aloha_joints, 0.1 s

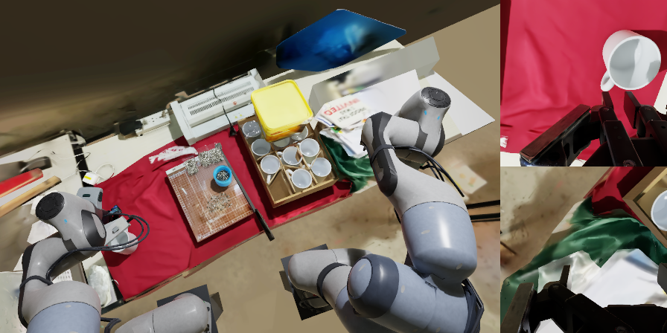R joints -15 -23 -28 -138 -13 117 4, 300 -560 280, 0 -1 -100, 64 77 -1, 88. L joints 5 -25 17 -156 9 133 -12, 356 387 191, 2 1 -100, -44 90 0, 20. Camera 61 -20 1200, 33 -11 -94, -31 -95 0
[0.082, -0.428, 0.301, -2.716, 0.163, 2.328, -0.215, 0.23, -0.260, -0.408, -0.497, -2.412, -0.222, 2.050, 0.074, 1.00]

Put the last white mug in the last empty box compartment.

[0.115, -0.413, 0.381, -2.654, 0.185, 2.268, -0.073, 0.23, -0.260, -0.408, -0.497, -2.412, -0.222, 2.050, 0.074, 1.00]
